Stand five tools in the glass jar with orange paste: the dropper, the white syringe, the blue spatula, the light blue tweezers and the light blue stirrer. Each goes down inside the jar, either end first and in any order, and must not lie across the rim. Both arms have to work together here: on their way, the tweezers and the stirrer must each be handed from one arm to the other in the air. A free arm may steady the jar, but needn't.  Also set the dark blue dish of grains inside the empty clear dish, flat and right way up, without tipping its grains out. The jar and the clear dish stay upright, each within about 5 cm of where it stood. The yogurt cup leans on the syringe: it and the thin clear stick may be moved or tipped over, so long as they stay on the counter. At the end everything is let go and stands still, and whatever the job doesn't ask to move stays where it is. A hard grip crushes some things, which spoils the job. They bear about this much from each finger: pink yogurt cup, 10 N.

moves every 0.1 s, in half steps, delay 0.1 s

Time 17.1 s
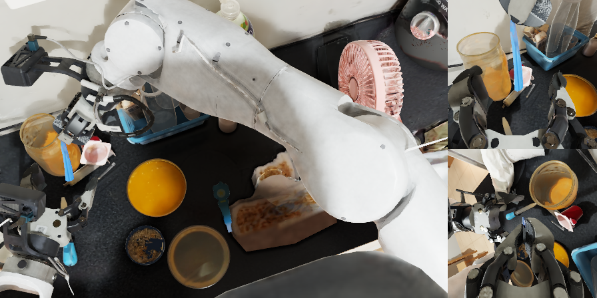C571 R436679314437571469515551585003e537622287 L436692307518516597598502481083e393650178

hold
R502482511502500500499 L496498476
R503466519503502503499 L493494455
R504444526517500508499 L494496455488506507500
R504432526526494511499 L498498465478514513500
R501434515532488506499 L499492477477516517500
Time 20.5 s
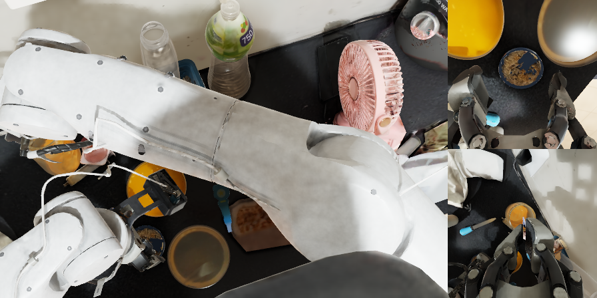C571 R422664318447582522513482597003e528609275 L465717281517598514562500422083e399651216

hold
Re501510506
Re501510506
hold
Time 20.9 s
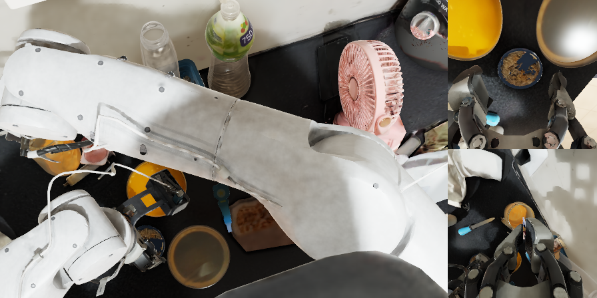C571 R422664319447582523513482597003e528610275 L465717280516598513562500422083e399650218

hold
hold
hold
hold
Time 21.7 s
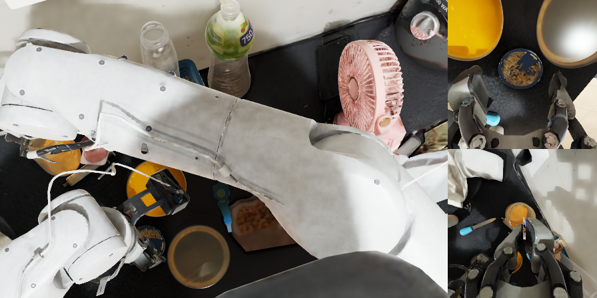C571 R422665319446581522513482597003e528611276 L465717281516598514562501422083e399650218

R495556505 L501518488
R495548503 L502528492e499490504
R492546506 L501542496e501492506
R496536501 L495530497
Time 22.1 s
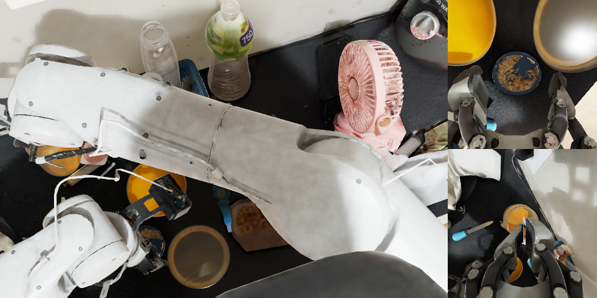C571 R421675320446581523514482597003e527616277 L466722280517598513562500421083e399649218

R496532499 L499510498
R495530503
R498530501e497530505
R498524500e497528505 Le499484506
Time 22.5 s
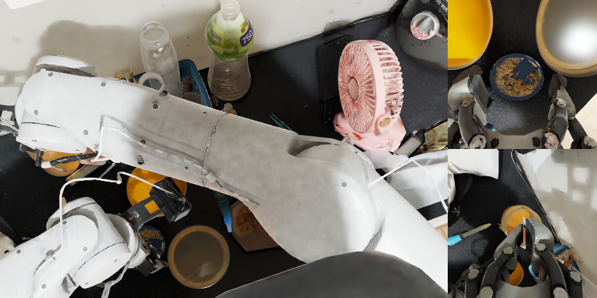C571 R420682321447582523513481597003e525620277 L466724279517598513562500421083e399649218

R495520497 Le499482506
R496518499
R496514499
R498514500
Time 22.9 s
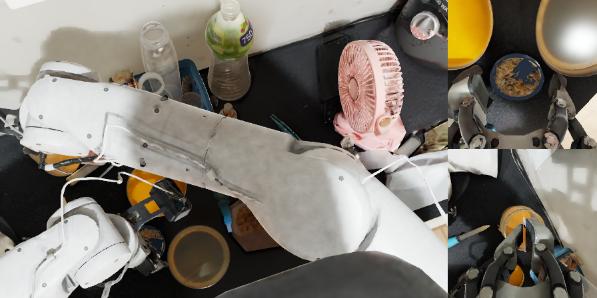C571 R420685321447582523514482597003e525624277 L466724279516598513562500421083e399647219

R498512501
R498514501
R498514500 Le499482506
R499508498 Le499484506
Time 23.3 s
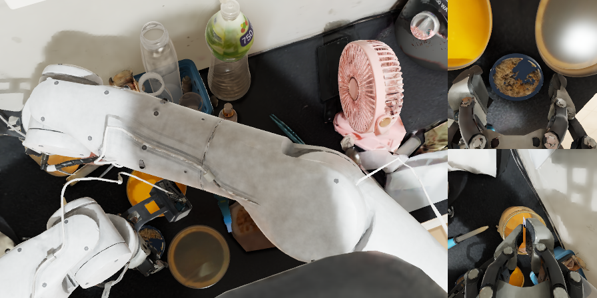C571 R419688321447582523514482597003e524625277 L466724279517598512562499421083e399647219

Re498512500
Re498510500
R497502495
hold
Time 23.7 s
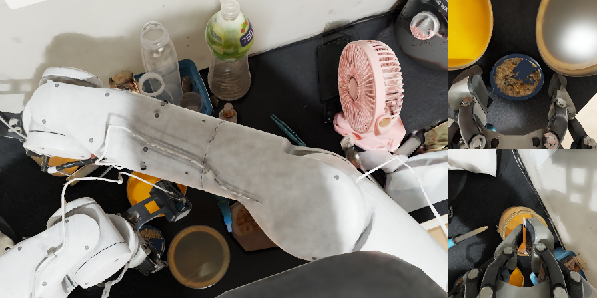C571 R419689321447582523513482597003e524627278 L466724279517598513562500421083e399645219

hold
hold
hold
hold
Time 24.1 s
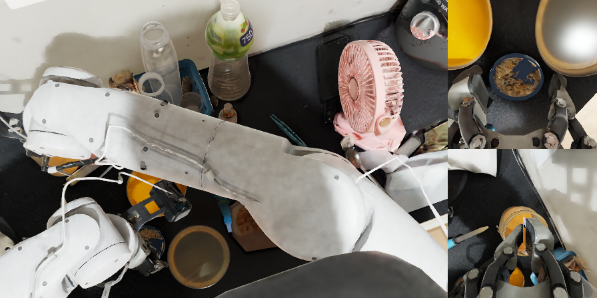C571 R419689321447582522514482597003e524627277 L466724279517598512562500421083e399645219

R500500500500498498514 L500500500500500500478
R500500500500498498508 L500500500500500500478
R500500500500500500505 L500500500500500500486
L500500500500500500492
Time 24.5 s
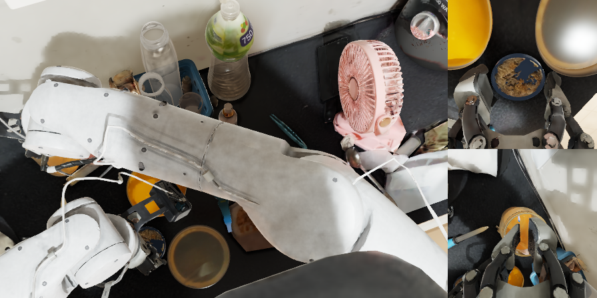C571 R419689321447582522513482597010e524627277 L466724279517598512562500421070e399645219

L500500500500500500492
L500500500500500500492
R502476499 L500478500
R505454495 L500458500
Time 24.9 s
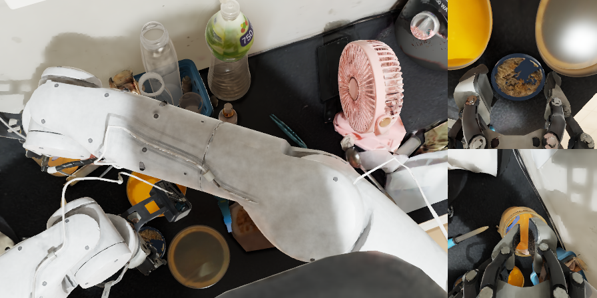C571 R419688321447582522513482598010e525626278 L466724279517598512562499421070e399645219

R526446496507510504500 L501458502505490495490
R548450495515518506500 L505472503509478488490
R537470491510508502500 L504486499506484491490
R544490490502508500500 L519494490503492495490
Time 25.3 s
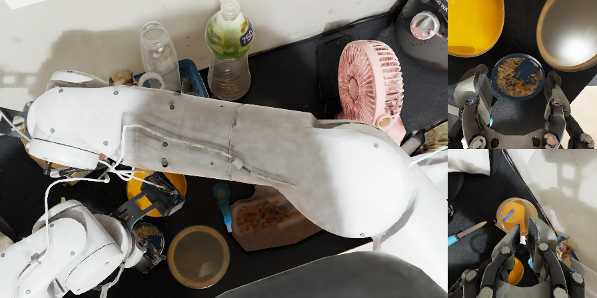C571 R425679321447579531521477595010e533616283 L466717280519597517569499427070e397643216

R563504497498516500500 L536492486503490497490
R575504498498518500500 L544492482503488497490
R542502496500510500500e536492519 L530494489
R542506496498508500500e535498517 L536500486497508503490
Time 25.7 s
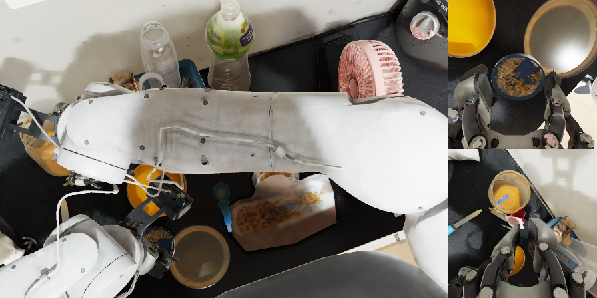C571 R437679321451579537531476592010e543611287 L472716278520596521575499433070e398644217

R558514498494514499500 L553502484496514509490
R572518501493516496500 L566502483495518511490e539490569
R543510500497508497500 L540500489496512507490e525482547
R545512503496508499500 L531504499497510505490
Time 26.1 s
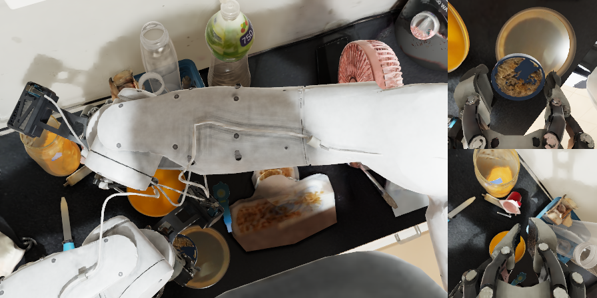C571 R447682321455581538539479590010e551610291 L482716274517597517569501427070e403644226

R561516505494514499500 L542510504497512503490
R573520505493516496500 L555512501496516501490
R543514502495510497500 L533508500498510501490
R543514502494508499500 L511504498e509482515
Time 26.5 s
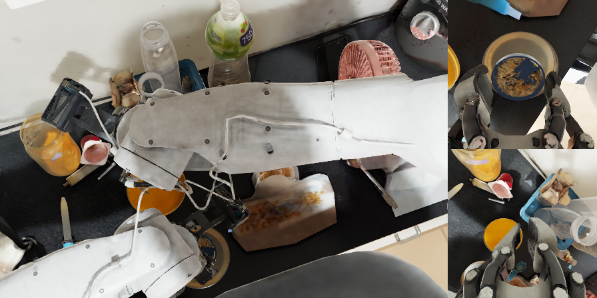C571 R458685322460583539547482587010e559609293 L490717275516598514562500422070e408644233

R561520505492512498500 Le502476509
R574524510490516498500
R544514505494508499500
R542514504494508499500
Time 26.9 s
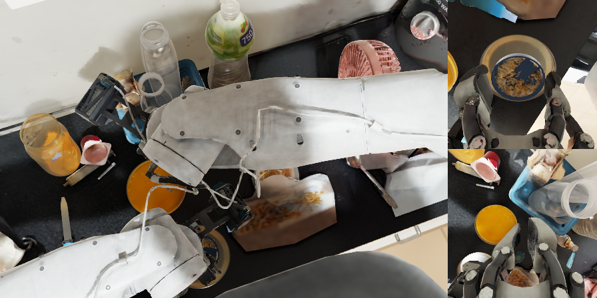C571 R470689323464586538554486583010e568610295 L490718275516598513562501421070e410641235

R556520506492510498500
R571526511493514496500 Le501482504
R544516507495508497500 Le501480506
R542516504494506499500 L497498503
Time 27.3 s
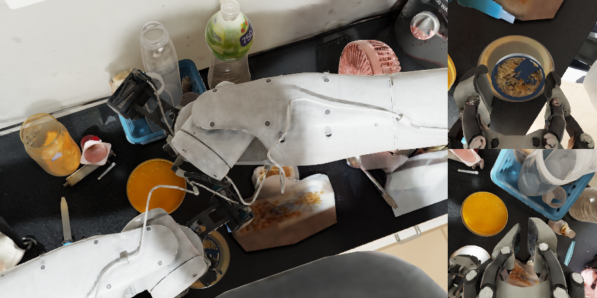C571 R480692324468588536559488580010e574611296 L491718274516598513562500421070e410640236

R558520508492510498500
R571528511490512498500
R544518507494508499500
R544518507494506499500e526496496
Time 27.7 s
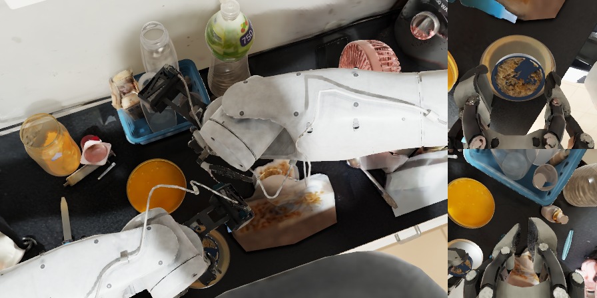C571 R491696326471590534564492577010e582612296 L491718275516598513562500421070e410639236

R556524508494506499500e536498494
R570528515493508496500
R544518507494506499500 Le501486504
R543518509496504499500 Le501484504
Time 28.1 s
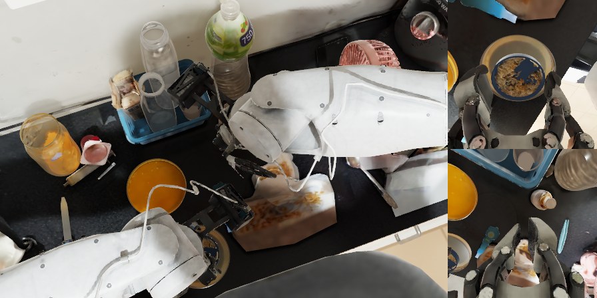C571 R501700328474591531567494574010e589613295 L491718275516598513562500421070e410639236

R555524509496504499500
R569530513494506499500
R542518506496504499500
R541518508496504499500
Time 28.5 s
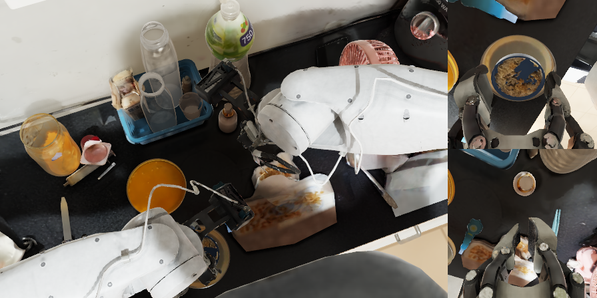C571 R512705330475593529569496572010e597615293 L490718275516598513562501421070e410637236

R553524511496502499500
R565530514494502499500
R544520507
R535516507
